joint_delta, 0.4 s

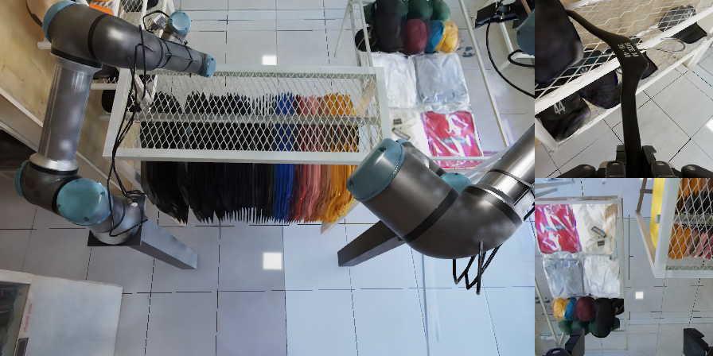R joints 44 -126 111 -95 -71 -41, 373 -551 692, 47 -1 -88, 2 100 0, 87. L joints 65 -33 87 -158 -59 -252, 787 414 162, 41 37 -83, 76 -65 8, 18. Camera -259 17 1338, 35 -1 -94, -2 -100 0

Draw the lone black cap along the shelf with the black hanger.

L497492515493501496482
